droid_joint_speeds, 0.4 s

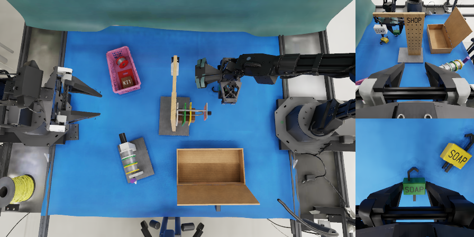R joints -23 4 39 3 41 -26, 124 -177 35, 2 6 -100, 100 1 2, 44. L joints 2 -57 62 -7 16 6, 0 196 250, -1 -90 -44, -100 0 0, 42. Camera -132 -15 771, 19 0 -98, 2 -100 1

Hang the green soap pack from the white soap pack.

[0.11, -0.06, 0.09, -0.16, -0.65, 0.19, 0.50, 0.00, 0.00, 0.00, 0.00, 0.00, 0.00, 0.35]
